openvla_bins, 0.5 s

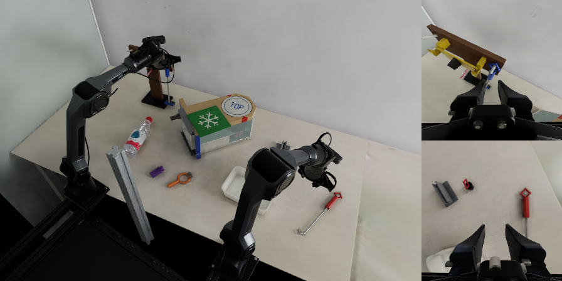R 356 139 1069, 14 45 88, 64 64 -43, 40. L -196 -314 1240, 3 -6 100, 99 -11 -4, 25. Camera 993, 0 -66 -75

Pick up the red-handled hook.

163 149 117 112 121 128 101 128 128 128 128 128 128 63
